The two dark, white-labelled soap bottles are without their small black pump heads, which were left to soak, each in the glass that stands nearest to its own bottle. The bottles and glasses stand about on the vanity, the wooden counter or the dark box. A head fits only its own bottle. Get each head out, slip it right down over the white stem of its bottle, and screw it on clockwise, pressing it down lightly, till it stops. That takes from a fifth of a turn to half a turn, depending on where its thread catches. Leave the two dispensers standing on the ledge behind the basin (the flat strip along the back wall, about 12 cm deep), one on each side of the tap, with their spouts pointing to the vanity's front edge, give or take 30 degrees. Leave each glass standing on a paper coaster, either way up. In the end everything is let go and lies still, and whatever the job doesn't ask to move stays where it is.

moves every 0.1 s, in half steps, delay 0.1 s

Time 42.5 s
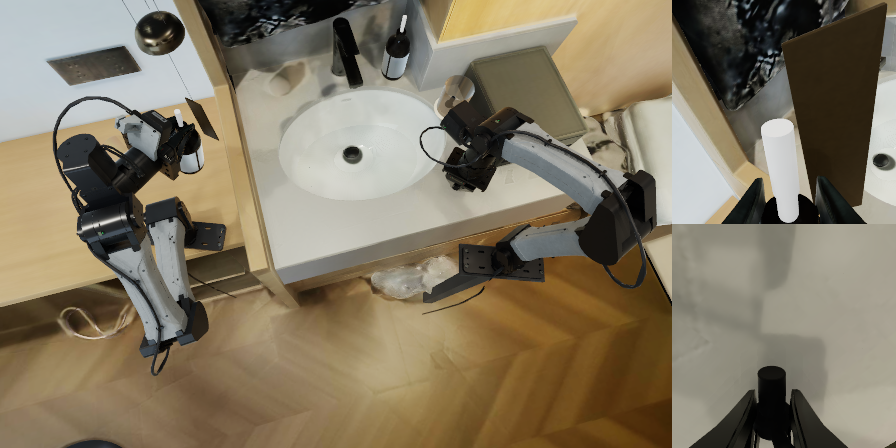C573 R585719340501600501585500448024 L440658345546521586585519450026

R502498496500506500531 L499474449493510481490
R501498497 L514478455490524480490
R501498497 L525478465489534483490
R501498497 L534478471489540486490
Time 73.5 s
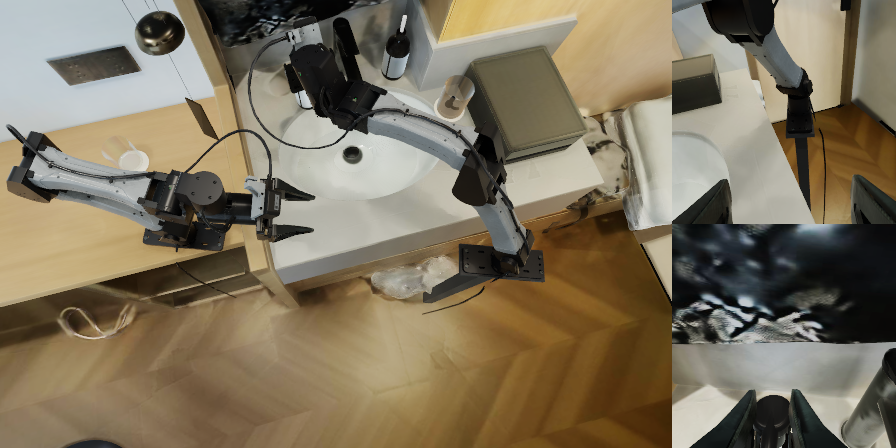C573 R491672402466526590593496536019 L499671307599517502501507400060

R508428509510500515490 L502536499504502510500
R508422509511502517490 L502534499504502510500
R510420508511502517490 L502534499504502510500
R511420507511502517490 L502534499501502509500
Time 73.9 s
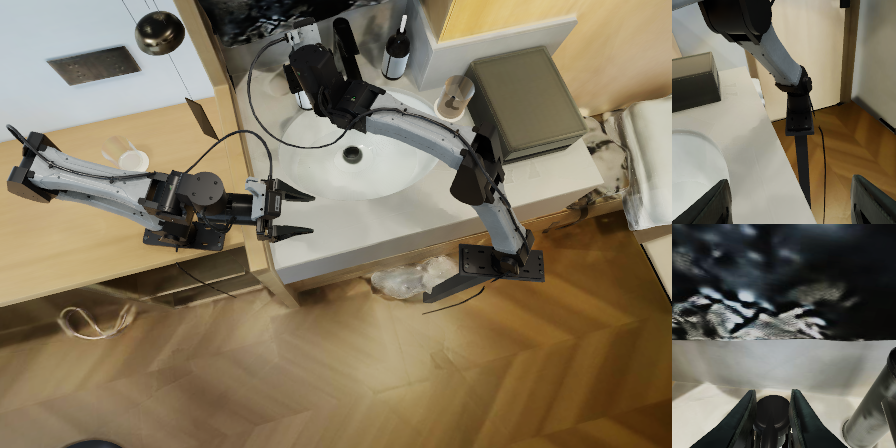C573 R491674403466527590593495536019 L499671307598517502500508400060

R512420504509502518490 L500532500501500509500
R510420505510502520490 L499532498501500509500
R511420507510502520490 L500532500503500508500
R511420507510502520490 L502534499504500510500
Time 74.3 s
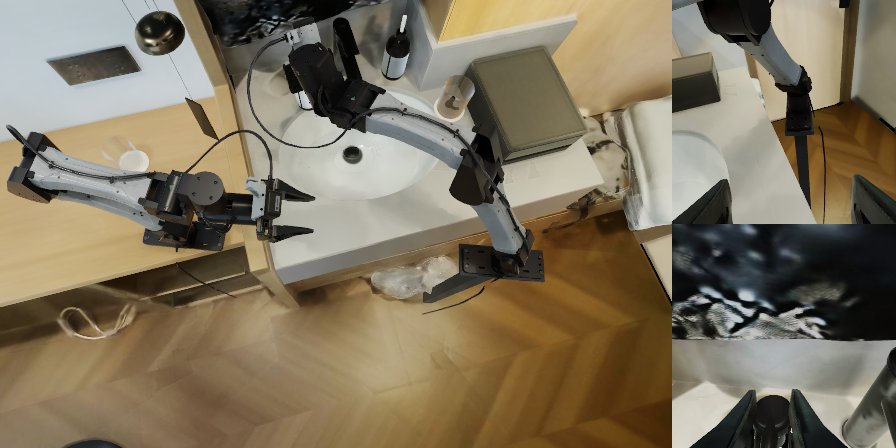C573 R491674403466527590593495536019 L499671307598517501500508400060

R510420505510502520490 L502534499502500511500
R510420505510502520490 L500534500502500511500
R510420505510502520490 L500532500503500508500
R511420507510502520490 L500532500503500508500
R511420507510502520490 L502534499502500511500
R510426505511502517490 L502534499502500511500
R508434502510502515490 L500532500503500508500
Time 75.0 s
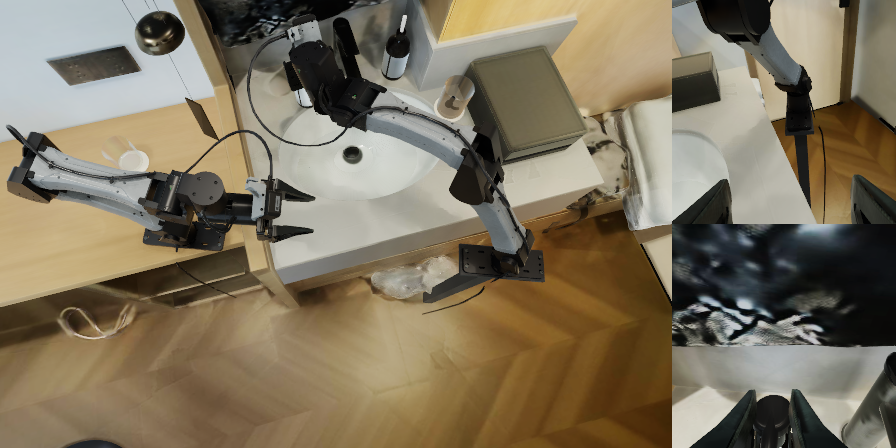C573 R491672403466527590593496536019 L499672307598518501500508400060

R507434500510500515490 L500530500503500508500
R507434500510500515490 L500532500503500508500
R507434500510500515490 L502534499501500509500
R507434500510502515490 L502534499502500511500
R508434502510502515490 L502534499504500510500
R510440501509502514490 L500532500503500508500
R510444501507502512490 L500530500503500508500
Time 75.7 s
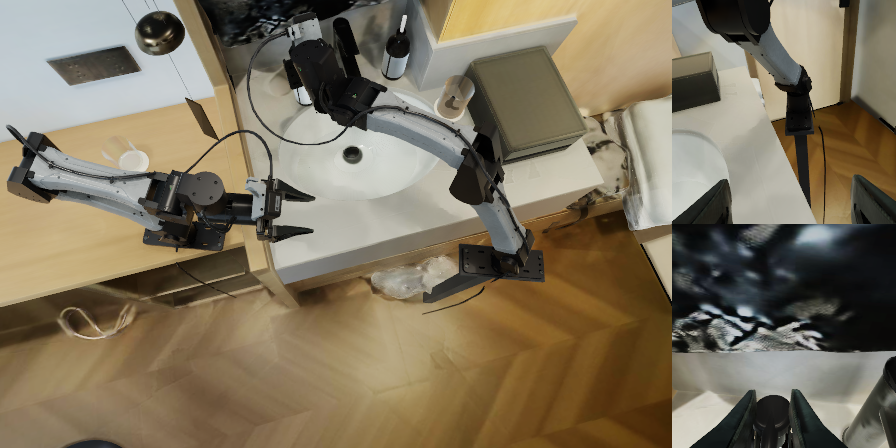C573 R491671404466525590593497536019 L499672307598518501500508400060

R509446499507502512490 L500532500501500509500
R510446501507502512490 L502534499501500509500
R510446501507502512490 L502534499503500508500
R510446501507502512490 L502532499503500508500
R509446499507502512490 L500532500503500508500
R509450514509502514490 L500532500502500511500
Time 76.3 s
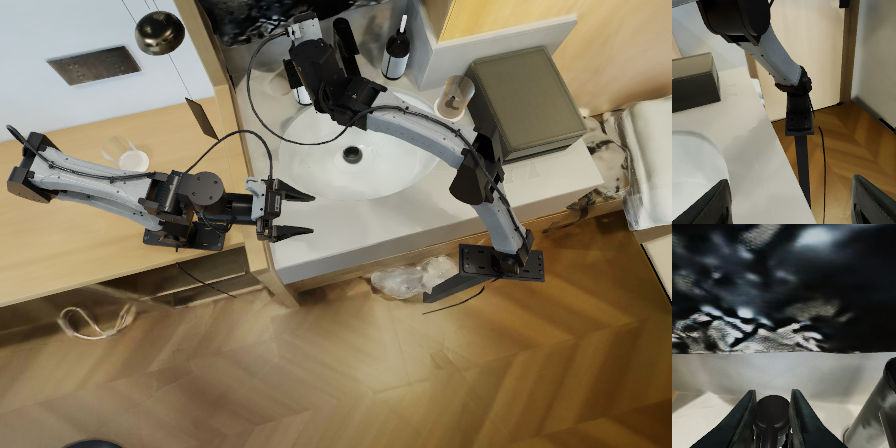C573 R491671404466525591593497536019 L499671307598517501500508400060

R507458526510504515490 L500534500502500511500
R504464545510504515490 L502534499504500510500
R499480555510504515490 L502530499503500508500
R493500552505502508490 L500532500503500508500
